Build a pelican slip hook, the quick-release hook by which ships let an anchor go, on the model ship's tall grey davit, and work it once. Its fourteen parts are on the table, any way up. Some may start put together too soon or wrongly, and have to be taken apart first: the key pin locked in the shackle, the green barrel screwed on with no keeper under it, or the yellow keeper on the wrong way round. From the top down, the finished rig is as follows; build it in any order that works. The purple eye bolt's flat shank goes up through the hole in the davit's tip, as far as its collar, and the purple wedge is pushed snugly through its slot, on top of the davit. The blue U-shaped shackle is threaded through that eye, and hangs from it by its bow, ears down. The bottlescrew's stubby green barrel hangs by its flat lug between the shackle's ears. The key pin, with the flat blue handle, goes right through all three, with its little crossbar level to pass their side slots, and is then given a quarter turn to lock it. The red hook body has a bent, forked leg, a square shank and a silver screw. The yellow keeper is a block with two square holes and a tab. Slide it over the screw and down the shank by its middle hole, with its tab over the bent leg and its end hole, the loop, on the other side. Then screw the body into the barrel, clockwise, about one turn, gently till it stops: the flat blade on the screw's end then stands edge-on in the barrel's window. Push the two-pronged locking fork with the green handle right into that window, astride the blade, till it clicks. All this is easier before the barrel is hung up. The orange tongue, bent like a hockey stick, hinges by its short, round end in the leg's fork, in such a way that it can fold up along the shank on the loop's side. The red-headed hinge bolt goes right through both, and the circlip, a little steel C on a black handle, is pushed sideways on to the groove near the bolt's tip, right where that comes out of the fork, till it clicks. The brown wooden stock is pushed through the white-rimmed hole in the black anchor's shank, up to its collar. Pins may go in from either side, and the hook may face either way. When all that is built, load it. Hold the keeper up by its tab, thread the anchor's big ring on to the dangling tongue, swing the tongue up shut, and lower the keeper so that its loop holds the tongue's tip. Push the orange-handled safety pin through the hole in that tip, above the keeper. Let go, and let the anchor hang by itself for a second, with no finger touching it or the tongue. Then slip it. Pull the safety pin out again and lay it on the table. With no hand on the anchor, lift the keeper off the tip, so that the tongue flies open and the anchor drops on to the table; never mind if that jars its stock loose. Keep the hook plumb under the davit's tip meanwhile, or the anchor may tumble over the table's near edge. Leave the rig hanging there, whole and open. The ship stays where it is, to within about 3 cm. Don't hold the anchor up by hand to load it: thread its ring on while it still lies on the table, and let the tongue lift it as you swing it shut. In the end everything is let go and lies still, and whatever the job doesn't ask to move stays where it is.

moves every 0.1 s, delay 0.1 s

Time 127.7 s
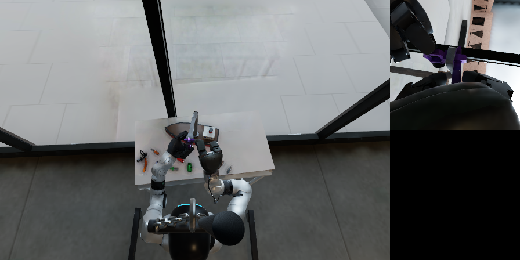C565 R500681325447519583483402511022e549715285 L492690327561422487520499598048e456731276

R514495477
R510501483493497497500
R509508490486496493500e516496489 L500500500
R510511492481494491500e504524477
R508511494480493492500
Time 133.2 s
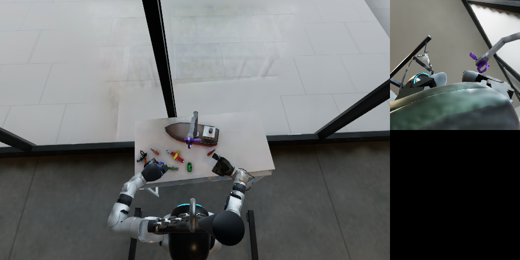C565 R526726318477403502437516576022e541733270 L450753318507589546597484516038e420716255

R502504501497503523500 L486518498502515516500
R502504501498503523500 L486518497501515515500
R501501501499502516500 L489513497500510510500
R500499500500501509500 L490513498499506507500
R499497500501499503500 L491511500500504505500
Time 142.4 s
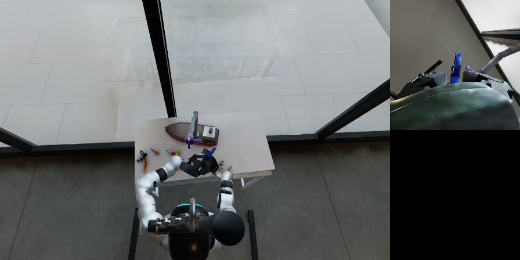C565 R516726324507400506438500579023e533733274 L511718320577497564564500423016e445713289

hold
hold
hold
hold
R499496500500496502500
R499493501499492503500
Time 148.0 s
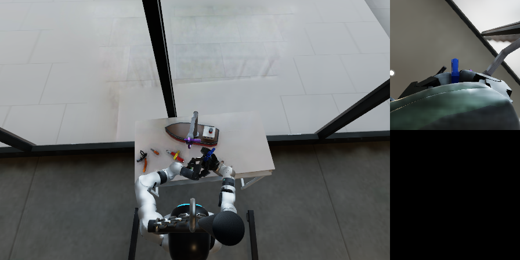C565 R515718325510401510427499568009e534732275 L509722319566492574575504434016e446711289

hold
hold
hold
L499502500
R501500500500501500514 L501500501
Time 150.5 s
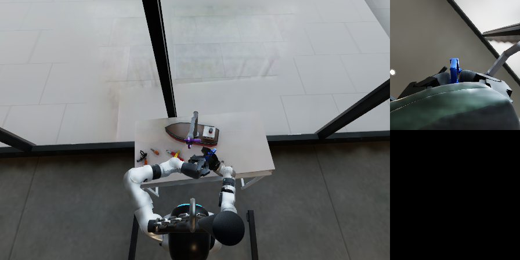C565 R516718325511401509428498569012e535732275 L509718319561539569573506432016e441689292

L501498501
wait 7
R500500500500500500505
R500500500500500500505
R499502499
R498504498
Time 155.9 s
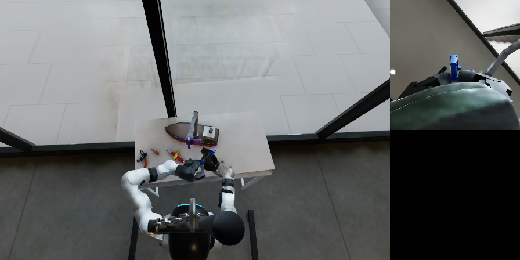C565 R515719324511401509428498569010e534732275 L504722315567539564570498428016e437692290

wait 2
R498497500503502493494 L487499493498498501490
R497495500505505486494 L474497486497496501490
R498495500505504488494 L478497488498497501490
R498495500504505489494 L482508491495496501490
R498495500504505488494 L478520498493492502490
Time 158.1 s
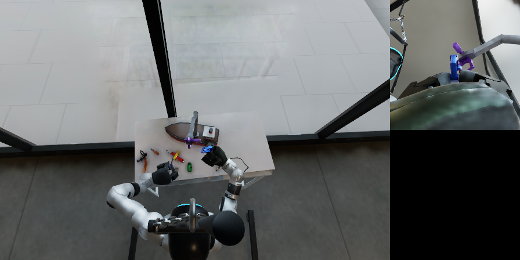C565 R511708325447415494464516592010e536735269 L465751317522573564597490478016e424699277

R495489500508515486495 L464518512488483505490
R495488500508516486495 L461519512487482505490
R495487500509517488495 L461518511487481505490
R495485500509518489495 L461517511487481505490
R497490501506513493495 L474512507491487503490
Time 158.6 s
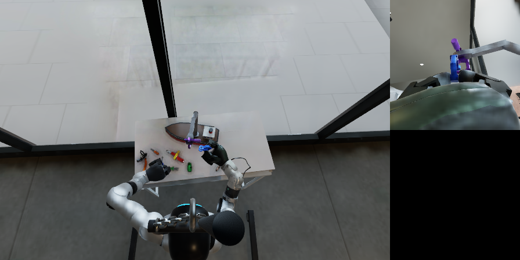C565 R509703325432427499489509599010e533736268 L450759322502585553600495504016e423700277

R497491500505511495495 L478514506492490503490
R496492501504511496495 L481516505493491503490
R495490500505511496495 L480517506494491503490
R496492500504510496495 L481513505495491503490
R497495500502506498495 L486507504497494502490
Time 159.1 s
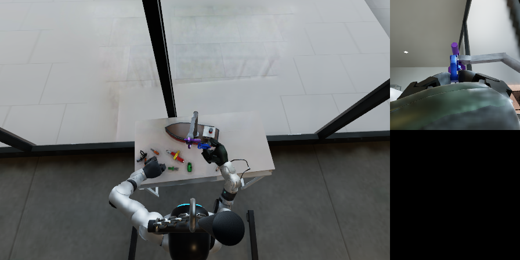C565 R508698326428431505505503600010e529736268 L443765324493590543599500516016e425703278

R498498500501503499495 L491507502499496501490
L494509501
L495510501
L496505502
L495505502
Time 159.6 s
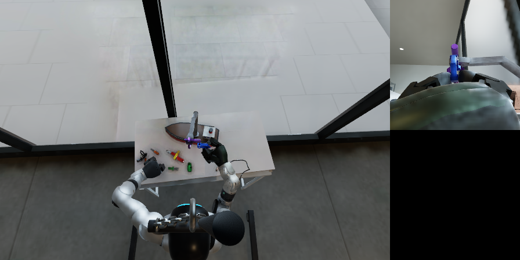C565 R507698326428431507507502600010e528736267 L443768324492590542598500518016e426706278

L495506502
L496508501
L495506501
L494503501
L495501501
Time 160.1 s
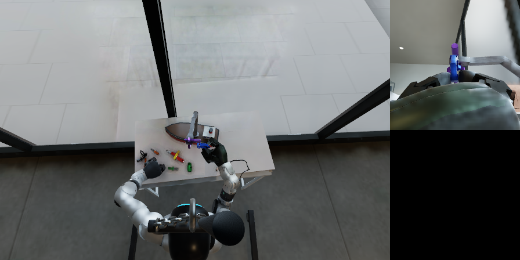C565 R507698326427431507507502600010e528736267 L443771324492590543598500518016e428708279

L495501501
L496501500
L496500500
L497500500
L497500500
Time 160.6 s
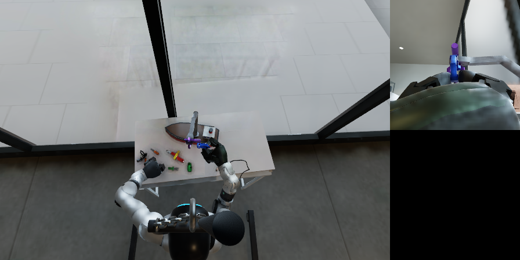C565 R507698326428431507507502600010e528736267 L442771324491590543598500519016e428708279

L498501500
hold
hold
hold
hold
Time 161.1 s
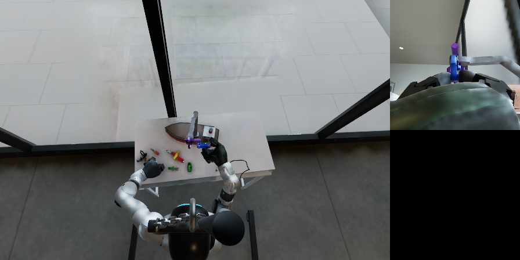C565 R507698326428431507507502600010e528736267 L441771325491590543598501519016e428708279

L500500500500501500514
L500500499500501500511
L501500499500500500506
hold
hold
hold
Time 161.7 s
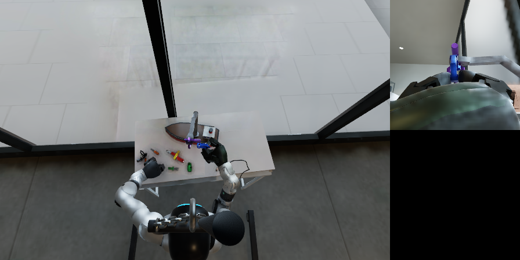C565 R507698326428431507507502600010e528736267 L442771324491590542598501519017e428708279

L499498500500500500515
L499496500500500500515
L500496501500500500513
L501497501500501500509
L501498501500501500507
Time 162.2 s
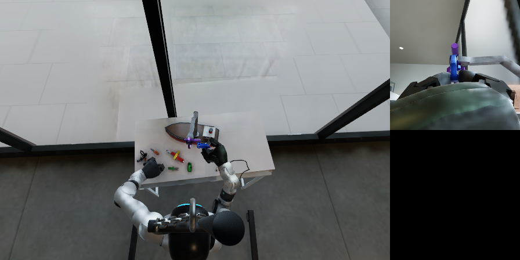C565 R507698326428431507507502600010e528736267 L441771324491590542598501520025e427708278

L501499501500501500506
L501498502500500500505
L501498502500500500505
L501499501500500500505
L500500500500500500505
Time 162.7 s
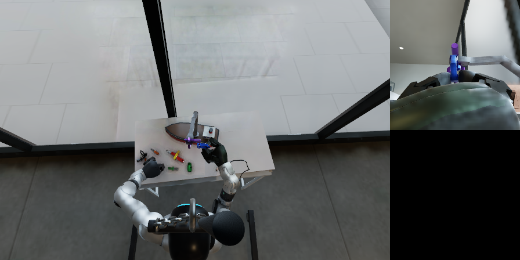C565 R507698326428431507507502600010e528736267 L441770324491590542598501519027e427707279

L500500500500500500505
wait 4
R497500500
R494501501500499499495
R492501501500499498495
R493501501
R493500502500499498495
R492500502500499498495
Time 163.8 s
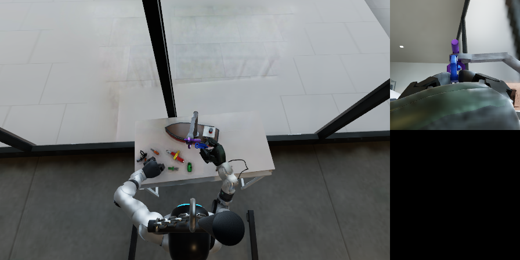C565 R505698326426433506507502600010e528736267 L441770324491590542598501519027e427707279

R494500502e502499502 Le500500500
R494500502500499498495
R495499501
R493499500
R495499500e501500501 Le500500500
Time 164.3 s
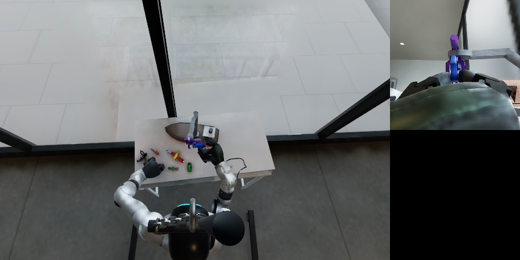C565 R502699326424435506506502600010e528736268 L441770324491590542598501519027e427707279

R494499501
R495500501
R494500501
R495500501e501500500 Le500500500
R494501501
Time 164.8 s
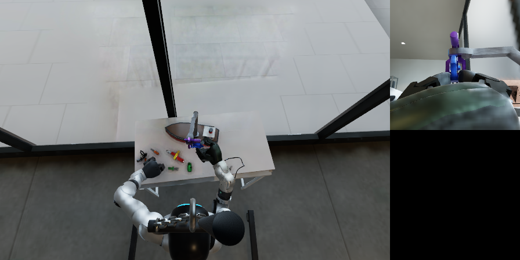C565 R500698326424435505505501600010e528736268 L441770324491590542598501519027e427707279

R495500501
R497500500e501500500 Le500500500
R496500501
R493499500
R494500501
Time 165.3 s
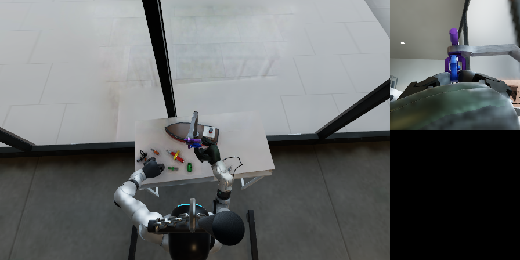C565 R498699327424435505506502600010e528736268 L441770324491590542598501519027e427707279

R496500501e502500501 Le500500500
R496500502
R493499501
R494500501
R496499500
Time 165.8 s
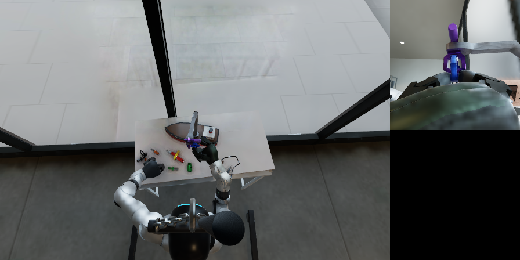C565 R496699327424435505505502600010e527736268 L441770324491590542598501519027e427707279

hold
hold
hold
R496500501499500495495
R493501501499500491495
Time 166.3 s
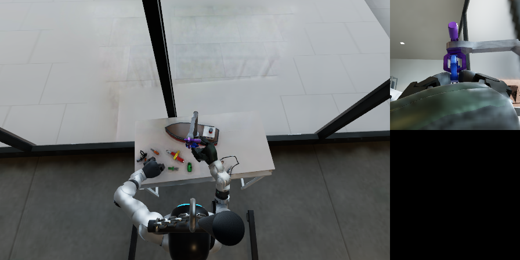C565 R495699327424435505505502600010e527736268 L441770324491590542598501519027e427707279

R492501501499500491495
R496502501499500490495
R499502500498500488495
R501502500498501486495
R501501500498501486495
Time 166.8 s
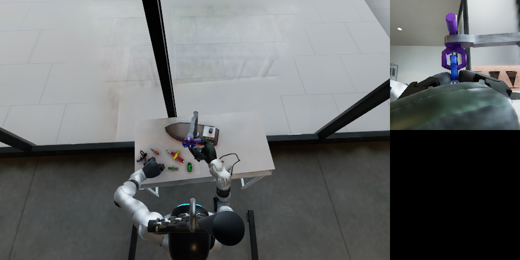C565 R492699327414450506505503600010e529734273 L441770324491590542598501519027e427707279

R501501500498500486495
R502501500498500486495
R503501500497500485495
R504500500497501484495
R504501500497501484495
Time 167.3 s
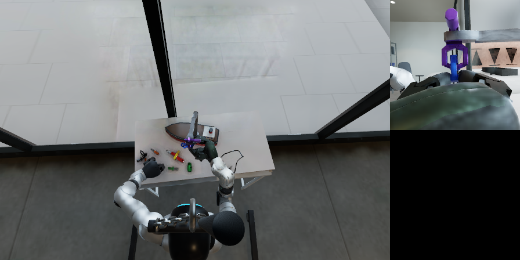C565 R492699327405471506506504600010e532729279 L441770324491590542598501519027e427707279

R505501501497501483495
R506501501497501483495
R506501501497501483495
R505503500495500484495
R503502499495499484495
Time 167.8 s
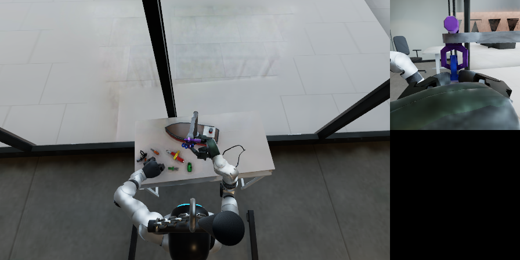C565 R494699327401495508508504600010e536722286 L441770324491590542598501519027e427707279

R501500499496499486495
R501499499497499489495
R502499500497500490495
R504499501497501490495
R504499501498501494495
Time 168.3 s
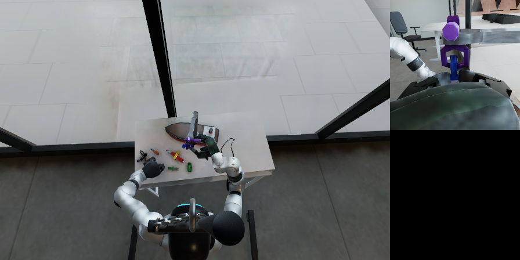C565 R494699327402516507508506600010e543712290 L441770324491590542598501519027e427707279

R503499501e508492500
R503498502e506496499
R503498502
R502497501
R503497502
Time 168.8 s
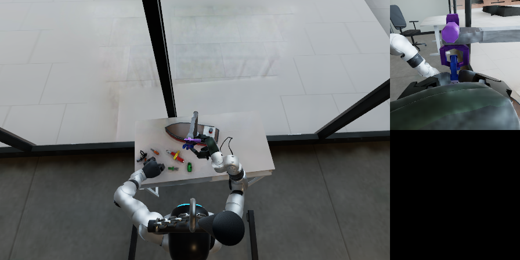C565 R494699327402520507508507599010e545709291 L441770324491590542598501519027e427707279

R503498502
R502498502
R502498502
R501498501
hold
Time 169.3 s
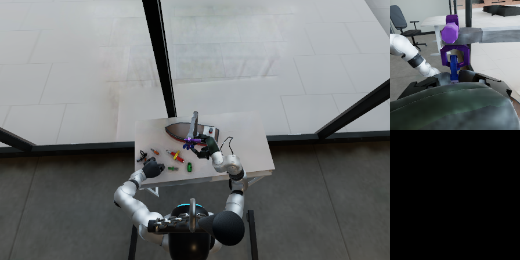C565 R495699327402520507508507599010e545709291 L441770324491590542598501519027e427707279

hold
hold
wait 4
R500500500500500500521
R500501500500500500521
R500500500500500500516
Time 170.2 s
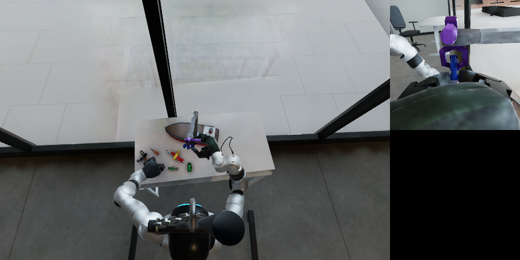C565 R495699327402519508509507599014e545709291 L441770324491590542598501519027e427707279

R500500500500500500510e506496499
R500501500500500500507e506496498
R499501499500499499506
R498501498500499500505
R501501500500500499505
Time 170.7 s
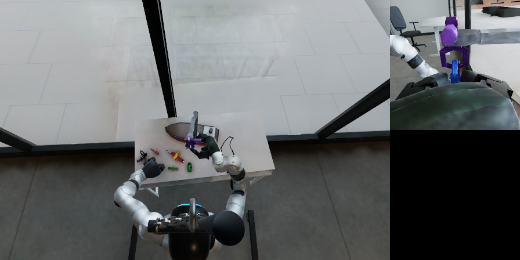C565 R495698327402519507509507599019e546708290 L441770324491590542598501519027e427707279

R501501500500500500505
R501501500499500500505
hold
hold
hold
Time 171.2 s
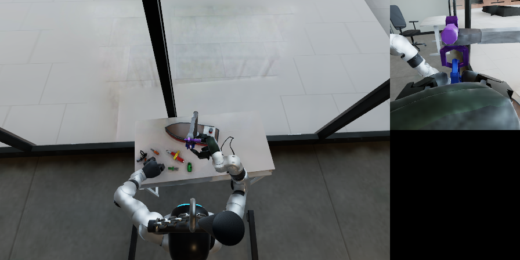C565 R495699327402520507509507599020e547708290 L441770324491590542598501519027e427706278

hold
R512498500 L502485498
R523495499 L503470496499499499500
R520495499 L504476495
R525496499e524493486 L513486496494497495500
R532499499e531492479 L518490499491493493500
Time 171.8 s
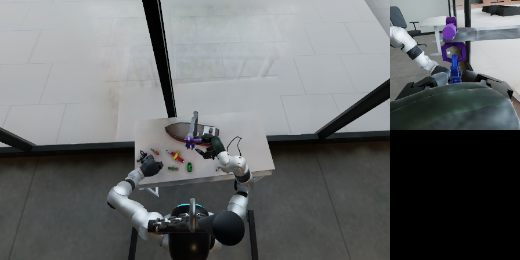C565 R501698326402519506507509599020e552706287 L442762324490591541598501521027e424700277

R534498501 L515488502491492493500
R514497500 L518490503490490492500
R505495501 L519491504488488491500
R502497501e509492493 L522491506487486489500
R502498501e511490492 L523492507486486489500
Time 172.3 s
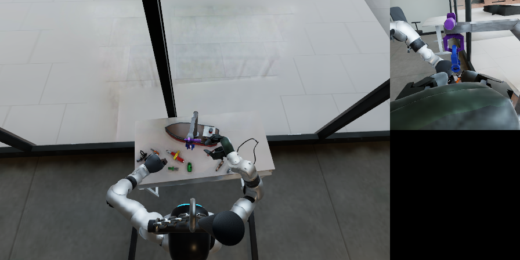C565 R510697326402520507509507599020e559704282 L448758326494597524592496538027e424696279

L523494508486486489500
R497501499 L524494508486486489500
L524495508487486489500
R502499501e507492494 L524495510487486489500
R502499501e507492494 L523496510487486489500
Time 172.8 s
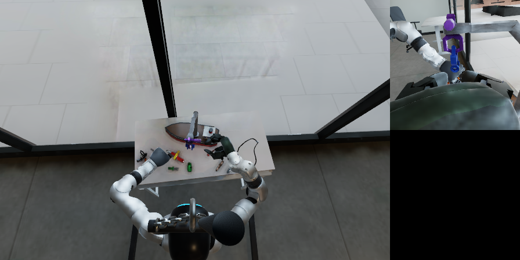C565 R510697326402519507509507599020e561702281 L457757328504600502582495557027e428696282

L522495511488485489500
R498499500 L521496511488485489500
L523497511488485489500
L522498512488485489500
L522499512488484489500
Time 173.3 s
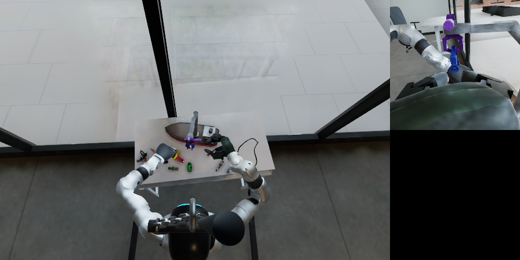C565 R510698326402519507509508599020e563701280 L466757331519597485567499574027e433699286

L522503511488485489500
L521505510488485490500
L515504507492490493500
L510505504495493495500
Re503497497 L507507503497496497500
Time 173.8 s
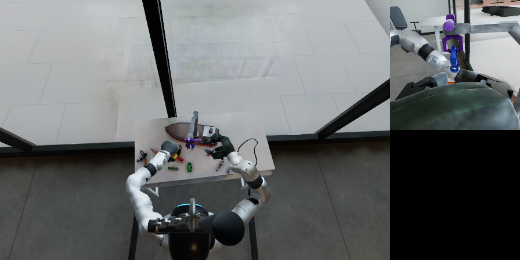C565 R510697326402519507509508599020e563700279 L472759335532592476552504585027e439703289

Re503497497 L508508502498497497500
L505506503499497497500
L506506502499498497500
L507506502499498497500
L508505502499498497500
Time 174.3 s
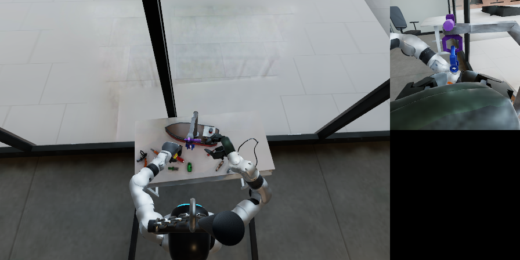C565 R510697326402519507509508599020e563700279 L474763335535590474549506587027e441706290

L506504502499498498500
L506502501
L503500501
L503499500
L504499500
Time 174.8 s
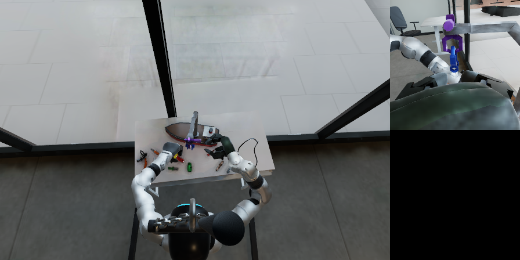C565 R510697326402519507509508599020e563700279 L475765335536589474547507588027e443708290

L504499500
L504499500
L503499500
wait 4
L501506499
L501510498
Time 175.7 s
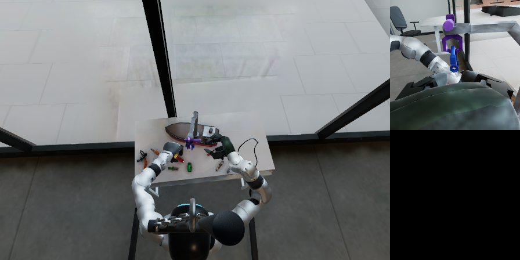C565 R510697326402519507509508599020e563700279 L476765335537589474547506588027e443708290

L501509499
L498507501
L499507501
L499508500
L498507501
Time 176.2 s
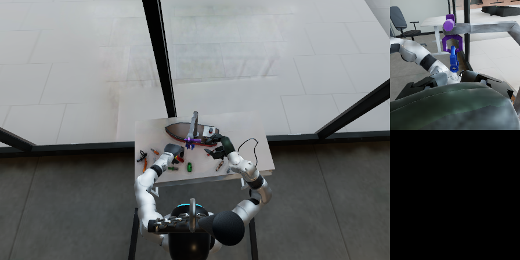C565 R510697326402519507509508599020e563700279 L477769334539588473547506588027e445711290

L498507501
L497506501
L498505500500500501495
L497503500500500501495
L497502500500500501488
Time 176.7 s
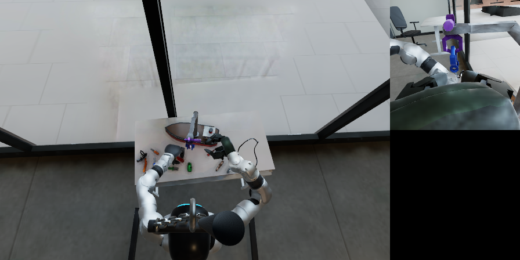C565 R510697326402519507509508599020e563700279 L477771334539588473547506588027e447712289

L498502500500500501489
L498502500500500501477
L497502500500500501481
L498501500500500501488
L499501500500500501488
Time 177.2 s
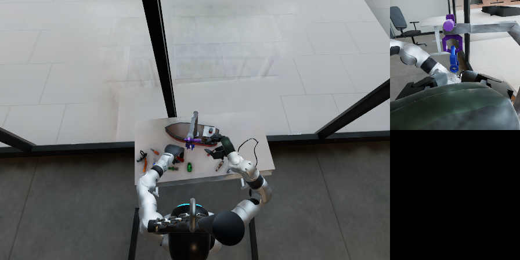C565 R510697326402519507509508599020e563700279 L477771334539588473547506588016e447712289

L499501500500500501488
hold
L499487500
L499473500
L519464496
L537461495
L548472492500500497490
